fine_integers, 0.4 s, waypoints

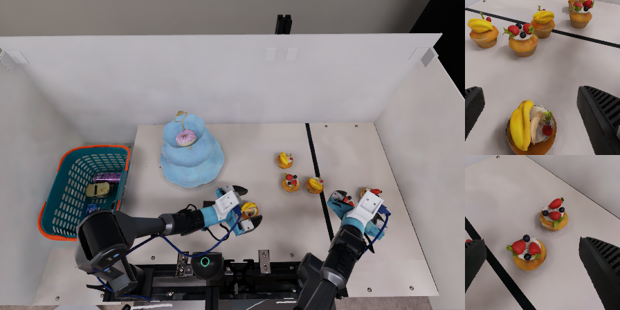R 183 -438 164, 62 -53 -58, -65 -76 0, 93. L 214 -103 98, 37 -83 -42, -91 -41 1, 92. Camera -93 -30 935, 52 -1 -85, -2 -100 1
18298,-43850,16361,23824,-8745,12319,9308,21443,-10333,9798,18805,-12118,11957,9211

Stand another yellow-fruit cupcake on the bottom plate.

18299,-43853,16367,23821,-8743,12322,9362,21606,-10171,3994,18850,-12240,11990,8748
